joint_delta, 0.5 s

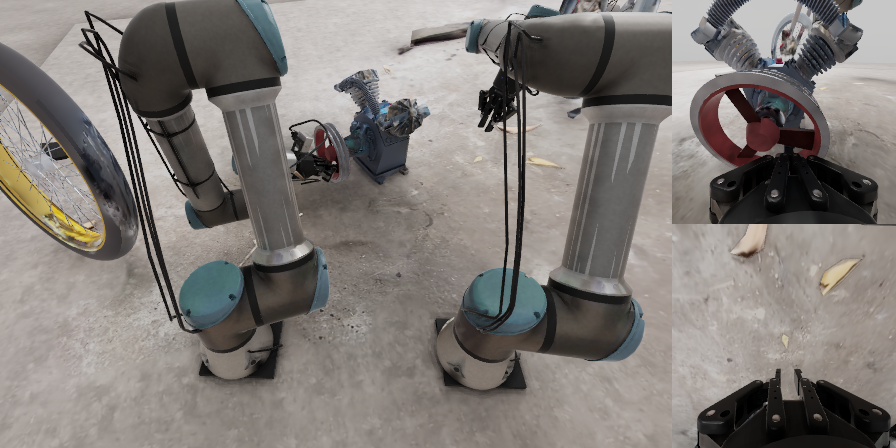R joints -96 -126 -70 -84 104 -128, 665 -392 134, -15 25 -96, -86 -51 0, 25. L joints -70 -117 -142 17 34 -122, 520 59 80, 52 -69 -49, -80 -60 0, 0. Camera -334 -3 754, 68 6 -73, 5 -100 -3

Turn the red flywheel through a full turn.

R500500500500500500501 L535707521117657640540
